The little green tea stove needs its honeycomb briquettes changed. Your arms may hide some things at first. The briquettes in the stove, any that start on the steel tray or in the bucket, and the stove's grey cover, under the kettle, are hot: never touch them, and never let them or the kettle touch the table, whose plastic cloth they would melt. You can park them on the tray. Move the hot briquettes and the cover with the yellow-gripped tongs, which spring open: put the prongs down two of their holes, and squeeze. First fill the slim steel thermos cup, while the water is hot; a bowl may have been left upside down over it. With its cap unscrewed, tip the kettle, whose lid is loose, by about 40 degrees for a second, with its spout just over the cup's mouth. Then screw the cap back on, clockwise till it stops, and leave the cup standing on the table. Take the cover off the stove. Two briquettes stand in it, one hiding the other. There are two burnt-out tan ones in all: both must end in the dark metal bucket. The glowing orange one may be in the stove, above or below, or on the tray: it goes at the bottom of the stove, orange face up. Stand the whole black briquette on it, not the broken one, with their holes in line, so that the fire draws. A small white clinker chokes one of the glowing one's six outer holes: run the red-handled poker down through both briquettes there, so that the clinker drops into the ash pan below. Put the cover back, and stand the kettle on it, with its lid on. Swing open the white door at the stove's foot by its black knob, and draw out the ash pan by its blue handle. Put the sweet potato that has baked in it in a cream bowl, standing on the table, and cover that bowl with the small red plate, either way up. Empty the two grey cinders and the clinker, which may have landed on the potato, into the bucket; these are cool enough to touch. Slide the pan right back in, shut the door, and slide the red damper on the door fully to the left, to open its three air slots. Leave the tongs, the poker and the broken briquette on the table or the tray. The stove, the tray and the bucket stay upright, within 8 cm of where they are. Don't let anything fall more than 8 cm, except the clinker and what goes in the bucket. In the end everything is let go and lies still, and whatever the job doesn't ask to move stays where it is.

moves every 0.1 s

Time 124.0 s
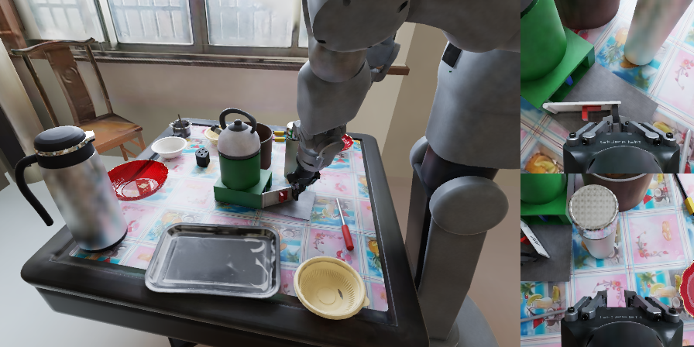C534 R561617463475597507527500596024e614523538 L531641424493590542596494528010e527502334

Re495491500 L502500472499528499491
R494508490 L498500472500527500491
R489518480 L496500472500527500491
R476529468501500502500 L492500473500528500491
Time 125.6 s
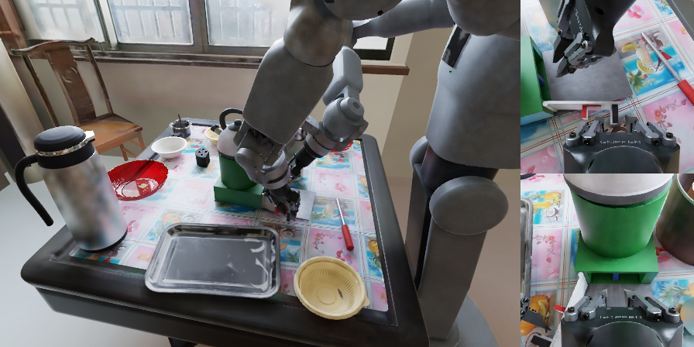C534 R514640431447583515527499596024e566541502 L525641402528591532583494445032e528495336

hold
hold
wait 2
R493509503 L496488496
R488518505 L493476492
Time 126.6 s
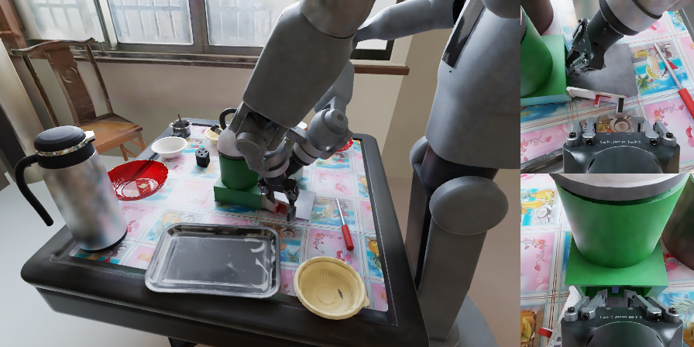C534 R506648434446583516527499596024e566544501 L519628398518591538594496465050e533486323

R493504502500500500476 L500490496502470501500e515500456
R498501501500500500476 L500489497503469502500e516504454
R501501499499500500485 L502488499503469501500
R501501499499500500492 L502489500503470501500
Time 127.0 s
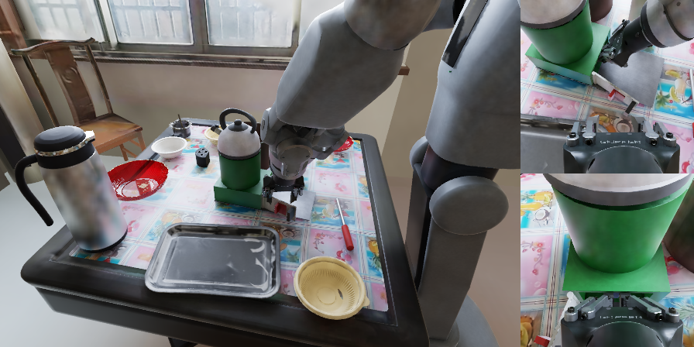C534 R505648434446583516527499596009e566544501 L516624396496589545599499511050e539487307

R514501495500500500492e499500499 L501489500503471502500
R527500491500500499492e500502498 L502490499502472501500
R540500487499499496492 L504492500502480500500
R543500486498499495492 L504495501502487500500e505510488
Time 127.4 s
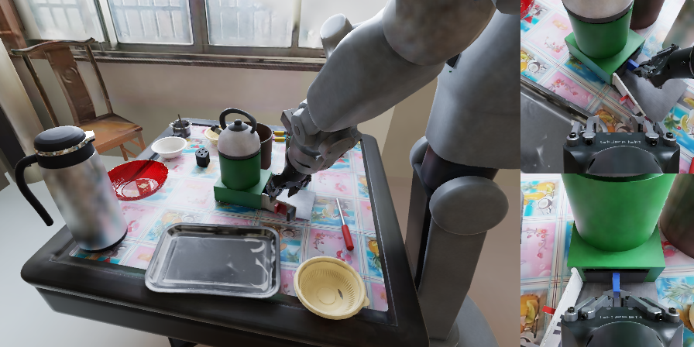C534 R515648431448584515527499596009e566545501 L515620396478588543589500545050e543490299

R545501486497500492492 L501498501501493501500e503507493
R547502485497500489492 L502499501
R547501485496500488492
R546501485496499488492
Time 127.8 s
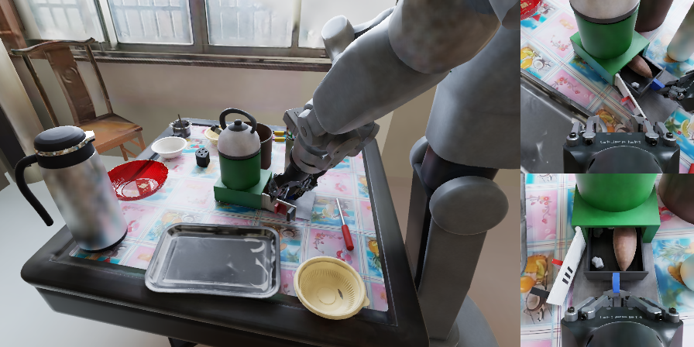C534 R532648426460591512527500596009e568546501 L516620396476588542588500548050e543492297

R536501489497499491492
R526501492498500493492
R515501496499500496492e496495498
R508501498e496494498
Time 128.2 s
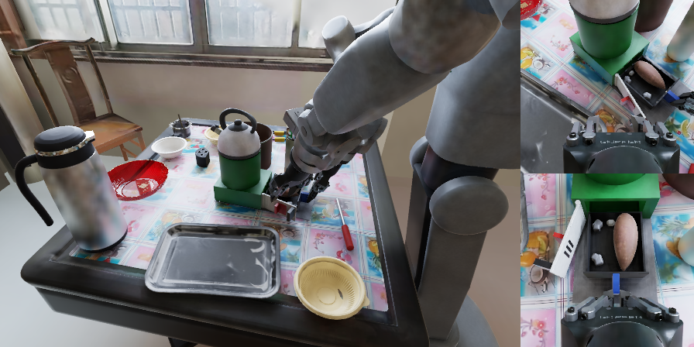C534 R540648424467594510527500596009e568546502 L516620396476588542588500548050e543492297

R503500499
R502500499
R502500499
R502500499
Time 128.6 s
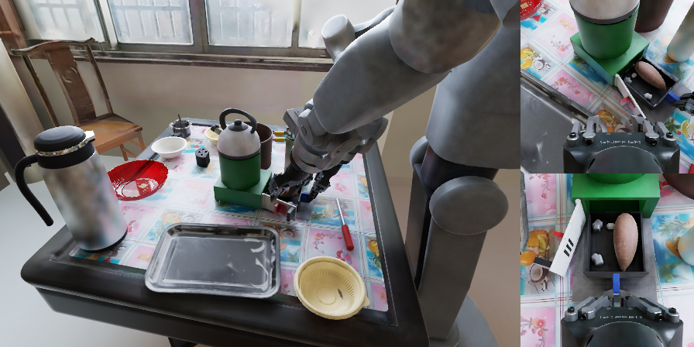C534 R540648424467594510527500596009e567545502 L516620396476587542588500548050e543492297

hold
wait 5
R501501500500500500518
R500501500500500500518
R500500500500500500515
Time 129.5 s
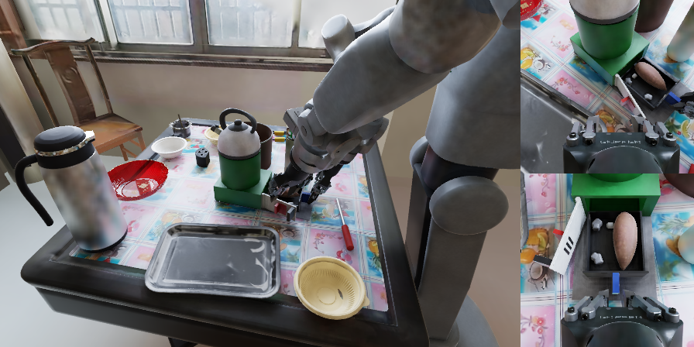C534 R541648424467594509527500596023e567545502 L516620396476587542588500548050e543492297

R499500500500500500505
hold
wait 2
R503486499
R508473498
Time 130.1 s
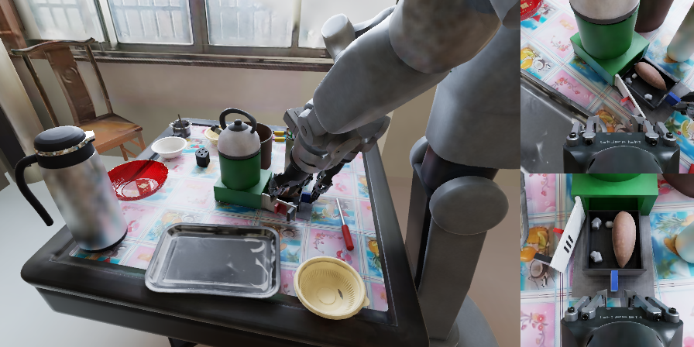C534 R542646424468594510527499596025e567543503 L516620396476587542588500548050e543492297

R511467504499495501500
R513469513499491501500e502464520
R517472533500483500500e520452541 L502503511501494501500
R520473548501475501500 L504506522502487502500
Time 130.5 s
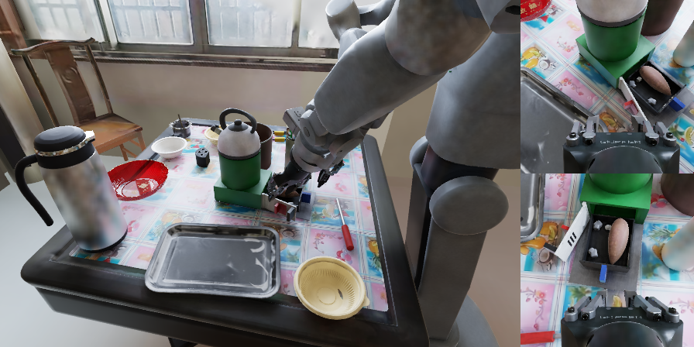C534 R547635428466594504512500599025e570532511 L514620397473587541585501553050e543493298

R524475560501473500500 L514512541503480503500
R527475560500472499500 L516516552504473504500
R522477554500478500500e601465551 L521518559505472504500
R519481546500483500500e598480535 L518518558505471504500
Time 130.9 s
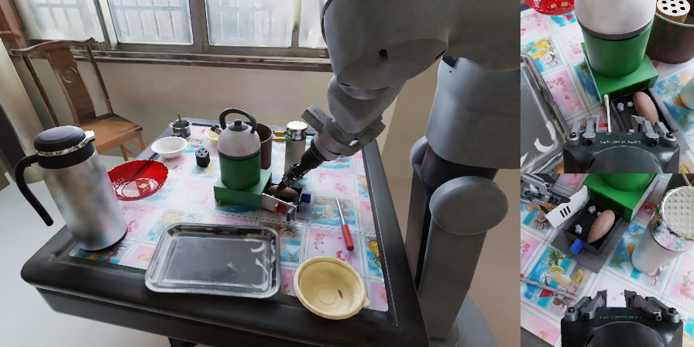C534 R557625452468594489468500595025e605513536 L519626417451582530555503583050e529510324

R513487530500488500500 L513515551505474504500
R507491522500493501500 L510513543504478503500e495527579
R502495510500497501500 L505510528502485502500e500509561
R500498505e503492500 L500505521501491503500
